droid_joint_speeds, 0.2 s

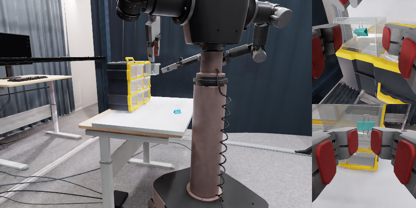R joints -64 65 -149 76 -74 12 -74, 581 -40 243, 54 77 -35, 82 -58 -2, 26. L joints -44 99 34 -71 -127 50 70, 545 48 340, 46 -25 -85, -53 69 -49, 72. Camera -808 679 355, 88 -42 -23, -43 -90 0

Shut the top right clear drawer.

[0.01, 0.12, 0.00, 0.00, -0.50, -0.03, 0.46, 0.76, -0.12, -0.14, -0.04, -0.29, 0.00, -0.02, 0.01, 0.32]
